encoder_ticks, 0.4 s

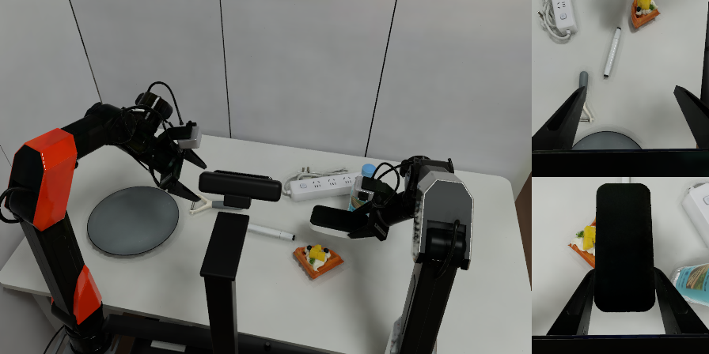R joints 3 102 -75 52 45 -82, 291 -206 113, 4 72 -70, 100 -5 1, 57. L joints -22 91 -85 52 -38 50, 255 139 212, 14 -71 -69, -98 -18 -1, 93. Camera -412 -166 945, 69 16 -71, 22 -98 -1
2088,3210,1193,2640,2565,1111,57,1798,3081,1078,2641,1614,2617,93

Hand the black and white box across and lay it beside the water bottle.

1956,3257,1153,2741,2580,963,16,1798,3081,1078,2641,1614,2617,94
